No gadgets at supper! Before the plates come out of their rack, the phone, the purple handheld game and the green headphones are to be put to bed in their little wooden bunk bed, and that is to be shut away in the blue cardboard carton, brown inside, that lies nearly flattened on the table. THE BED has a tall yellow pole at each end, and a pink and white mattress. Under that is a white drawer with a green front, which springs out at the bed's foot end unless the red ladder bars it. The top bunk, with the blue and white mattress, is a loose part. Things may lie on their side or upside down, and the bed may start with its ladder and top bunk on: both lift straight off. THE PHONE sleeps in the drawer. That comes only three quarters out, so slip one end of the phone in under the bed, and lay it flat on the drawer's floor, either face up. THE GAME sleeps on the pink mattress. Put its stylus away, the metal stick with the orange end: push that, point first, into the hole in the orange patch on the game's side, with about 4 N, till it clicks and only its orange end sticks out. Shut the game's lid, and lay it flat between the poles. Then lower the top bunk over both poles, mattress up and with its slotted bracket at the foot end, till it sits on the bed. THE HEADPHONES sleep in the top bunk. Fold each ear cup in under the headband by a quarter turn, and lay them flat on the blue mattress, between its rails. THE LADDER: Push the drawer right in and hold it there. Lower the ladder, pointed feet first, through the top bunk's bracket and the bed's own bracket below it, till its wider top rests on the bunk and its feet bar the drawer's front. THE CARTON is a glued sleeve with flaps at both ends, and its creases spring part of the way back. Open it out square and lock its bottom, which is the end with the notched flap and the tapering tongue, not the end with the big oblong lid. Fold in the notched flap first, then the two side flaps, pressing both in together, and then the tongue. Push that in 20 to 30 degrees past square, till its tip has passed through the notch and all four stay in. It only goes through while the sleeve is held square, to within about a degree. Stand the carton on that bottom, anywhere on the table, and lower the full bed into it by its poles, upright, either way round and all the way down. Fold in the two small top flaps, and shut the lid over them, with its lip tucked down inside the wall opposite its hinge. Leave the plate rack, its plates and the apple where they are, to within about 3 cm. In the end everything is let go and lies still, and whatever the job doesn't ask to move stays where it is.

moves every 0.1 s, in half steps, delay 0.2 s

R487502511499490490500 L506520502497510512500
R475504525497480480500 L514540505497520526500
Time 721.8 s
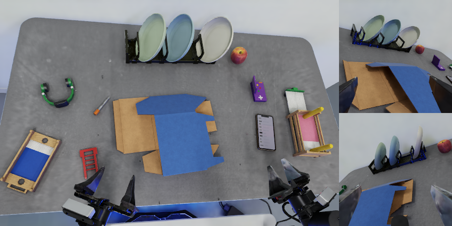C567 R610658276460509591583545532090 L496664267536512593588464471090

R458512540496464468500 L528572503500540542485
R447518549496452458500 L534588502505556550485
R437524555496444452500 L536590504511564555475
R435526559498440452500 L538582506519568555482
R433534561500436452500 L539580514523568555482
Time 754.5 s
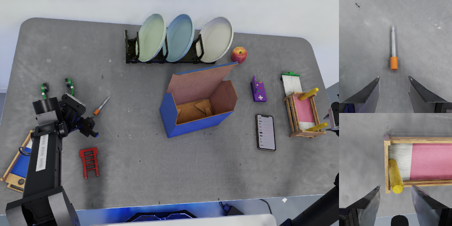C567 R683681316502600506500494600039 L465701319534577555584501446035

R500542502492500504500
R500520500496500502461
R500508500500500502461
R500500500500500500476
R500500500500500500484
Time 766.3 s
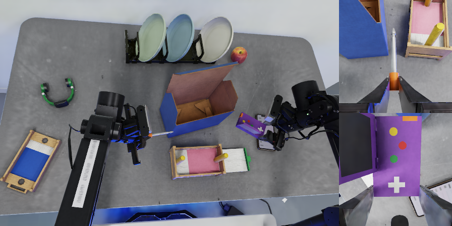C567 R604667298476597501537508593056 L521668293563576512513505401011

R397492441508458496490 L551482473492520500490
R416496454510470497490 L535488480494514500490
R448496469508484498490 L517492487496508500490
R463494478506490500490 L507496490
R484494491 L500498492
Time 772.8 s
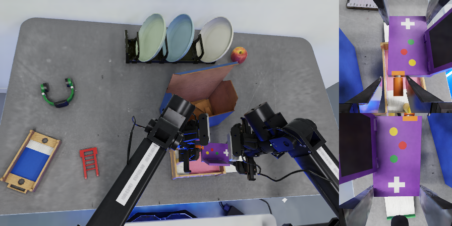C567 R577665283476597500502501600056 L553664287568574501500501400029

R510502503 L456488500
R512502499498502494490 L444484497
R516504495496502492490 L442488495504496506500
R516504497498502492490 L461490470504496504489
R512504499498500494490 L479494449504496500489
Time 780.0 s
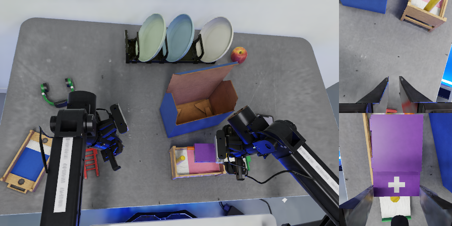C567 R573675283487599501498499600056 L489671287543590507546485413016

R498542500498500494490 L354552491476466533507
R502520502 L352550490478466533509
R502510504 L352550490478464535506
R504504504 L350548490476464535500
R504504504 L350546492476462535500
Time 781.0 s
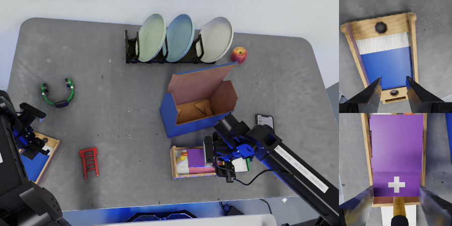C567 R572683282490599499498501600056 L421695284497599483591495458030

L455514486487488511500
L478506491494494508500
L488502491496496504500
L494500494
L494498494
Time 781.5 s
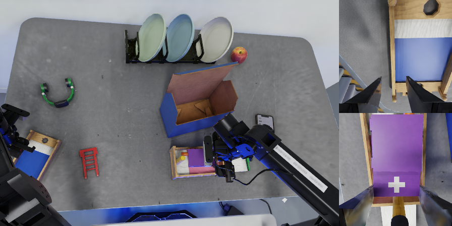C567 R573684283491600499498501600056 L412698283492597477594500466030

L496500494
L496500494
L496500494
L498500496
hold
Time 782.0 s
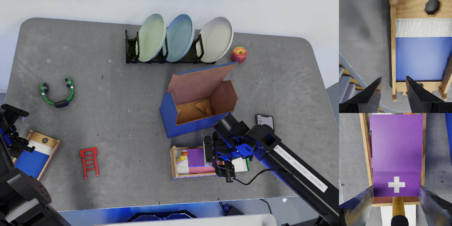C567 R572684283490600499498501600056 L412698283492597476594500467030

hold
hold
R502522500
R502546500
R500554502
R496552508
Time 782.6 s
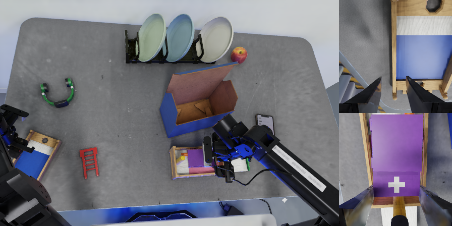C567 R573688282492600498498502600056 L411698282491597476594500467030

R496542508
R498534506
R500516506502500502514
R500506504502500502511
R500502504500500502508
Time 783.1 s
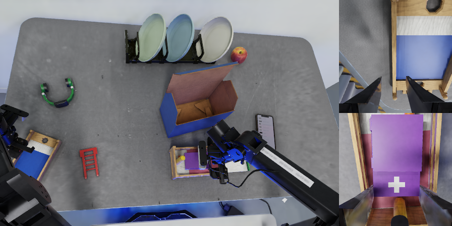C567 R573697282491600499498501600062 L411698282491597476594500467030

hold
hold
hold
hold
hold
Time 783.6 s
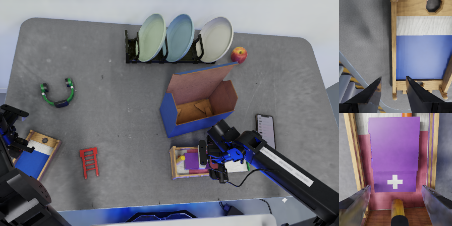C567 R573697283490600499498501600066 L411698282491597476594500467030

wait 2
R504474498 L500518500
R506446498 L502536502
R508430498 L500544504
R510428497500502500500 L498546506
R534454500500514500500 L496536506
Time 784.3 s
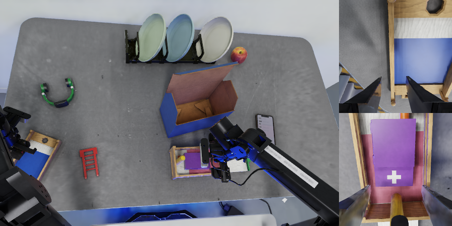C567 R573689284489599499498500600066 L412704282492596475594499467030

R554476503502526502500 L496528506
R586494510506546506500 L496514504502500502469
R601500517509560510500 L496506504502500502469
R609508532517572515511 L498500504502500500484
R604518539521578515511 L498500502502500500495
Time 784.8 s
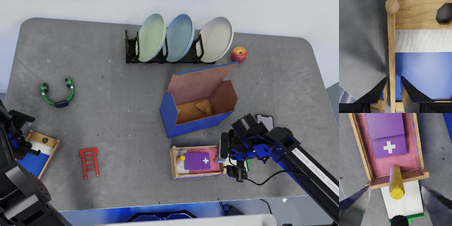C567 R589684284487599504524499597066 L412709282491597475594500467006

R602526545521580515512 L500500502502500500495
R602528551521582515507 L498500502502500500495
R599528553519584515510 L502480502
R597526555517584515507 L506458500500496500495
R597526555517582515500 L536444494500486500495
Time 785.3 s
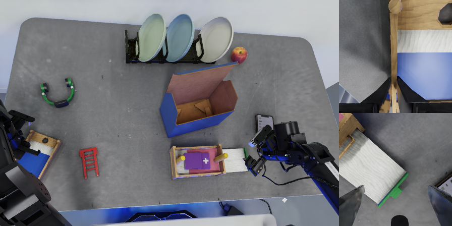C567 R615692293487596526579494561086 L412709282491597476594500467006

R597526555517582513500 L567442485500476500495
R586524548517572511500 L603440475500462498495
R576518542518562507500 L624438468500450498495
R554510531514544503500 L636438465500442498495
R541504524512532501500 L638444463498440498495
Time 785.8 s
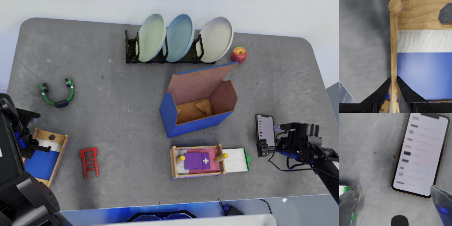C567 R635700302497591540600500506089 L429695279496597475599501487006

R523498515508518500500 L640450465498438498495
R513496511504508498500 L640454467498436498495
R508494508504504496500 L642454471498436498495
R506494506 L641454475498434498495
R506492506504504496500 L641452479498436500495
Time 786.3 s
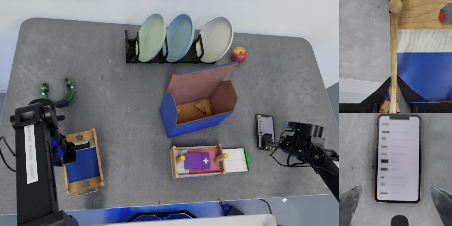C567 R639701305501590543600502493089 L466683272510597477593500538006

R506492506 L641450483498436502495
R504494506 L639448483498438502495
R502496504 L635446485500438502495
L633442487500440502495
L633442487500442502495
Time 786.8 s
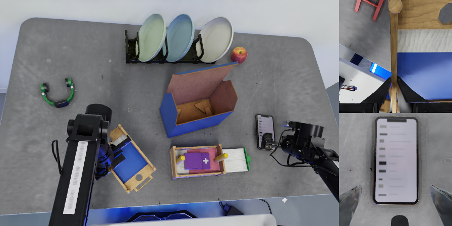C567 R640701305503589545600501492089 L498672269518597483570499571006

L635448487500442500495
L635454489500442500495
L636470499500442500495
L638482505502442500495
L631508515502444500495
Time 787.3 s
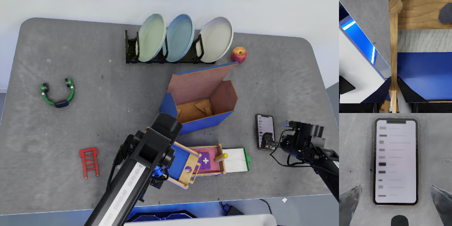C567 R640700305503589545600501492089 L533661265524597491537500593006

L625526522502446500495
L601536527502452502495
L583536526504460502495
L553524521504472502495
L535516516504482500495
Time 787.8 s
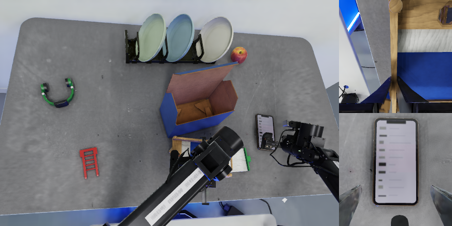C567 R640700306503589545600501492089 L561668268525597498501502600006

L513504513504490500495
L503498510506494500495
L500496508
L498496506
L498496504
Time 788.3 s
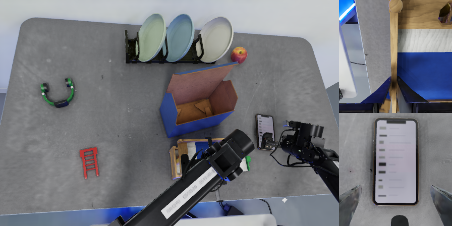C567 R640700305503589545600501492089 L566671270525597500493501600006

L498494506
L498496504
L498496502
hold
hold
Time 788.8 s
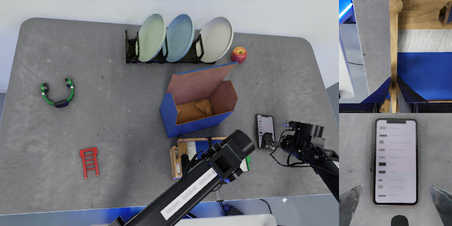C567 R640700305503589545600501492089 L566670270525597502492500600006

hold
L502510500500500498495
L504518500498500496495
L504522500
L504520500
L502518500
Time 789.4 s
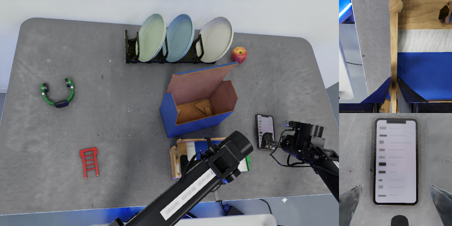C567 R640700305503589545600501492089 L566673270525597502492500600006

L502518500
L502532502
L502544502
L502552502
L502552502
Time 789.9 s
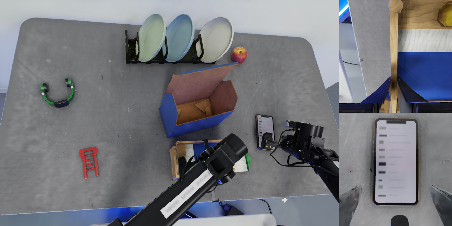C567 R640700305503589545600501492089 L566680270526597502492500600006

L502542502
L504532502
L504516502500500498519
L502506502500500498519
L500504500500500500513
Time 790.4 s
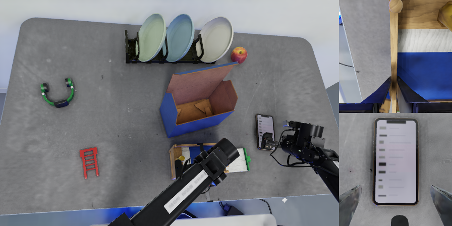C567 R640700305503589545600501492089 L566689270526596502492500600016

L498504498
hold
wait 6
R501518512 L500478500
R503538522 L500456500
R503550526 L492448504500508500500
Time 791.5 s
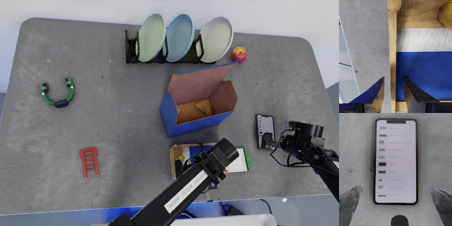C567 R640701306503589545600501492089 L566688270526597502492500600023

R503550528 L482454507500514504500
R503538524 L455460520500532508500
R503530518 L434466531499548510500
R501516510502500500460 L412476532500554508510
R500508504500500500460 L404480531502554504510
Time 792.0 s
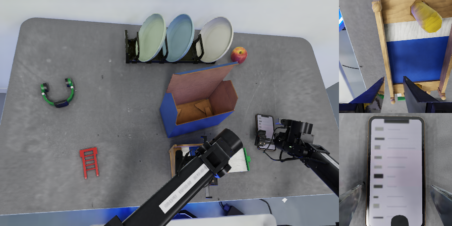C567 R641712312503589545600501492089 L560677274523597499509499600023

R500502502500500500460 L407488523504550502515
R500502500500500500460 L409494521508544498511
R500502500500500500460 L395512519508544498517
L383522522508544498512
R500482500 L377536522506546500517
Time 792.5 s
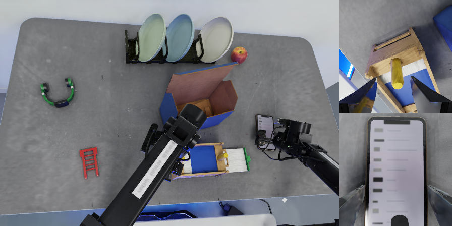C567 R641712312503589545600501492080 L535676281520598494542497591048

R500460500500496500490 L377544520504548502512
R489448489496474498490 L377548518496552502519
R479444485498450494490 L375550520490556501513
R469450472496430492490 L373552518484558499509
R466452466496422492490 L373548518480560497500
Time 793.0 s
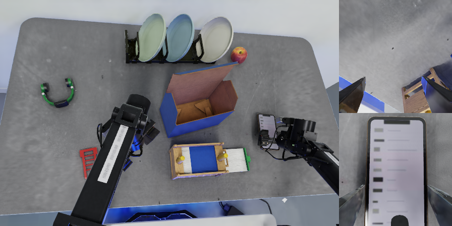C567 R639705310499590543600498505080 L504687285515598484570501571076

R465458470498418492490 L379544514482560491500
R465466472500416492490 L383542508485558489500
R463474470500416492490 L404534503489550487500
R462476468500414492490 L422528500493542488500
R456476464500414494490 L448518497495530490500
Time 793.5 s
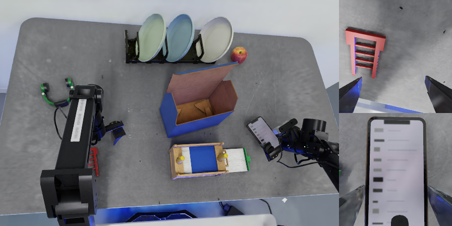C567 R633698302483593534578492563080 L475699289510593465593504537079

R448476457498414498490 L464510496496520494500
R441484449494416502490 L484504497498512496500
R437492445492416504490 L494500500
R439512449488428505490
R446526455486438507490
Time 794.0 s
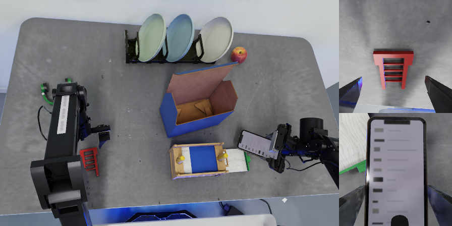C567 R624695293472595515522491597080 L468702288508592462597501523079

R460526468488458507490
R469518474490472507490
R479506483494486508490
R487498487496494508490
R491494490496498508490
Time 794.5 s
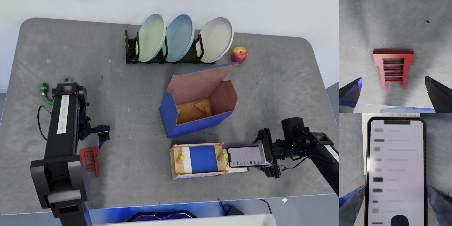C567 R617701288470596499491498600080 L467701288509592461597500522079

R488494491496498508490
R488494491496500508490
R488492491498500508490
R492494494
R496496496
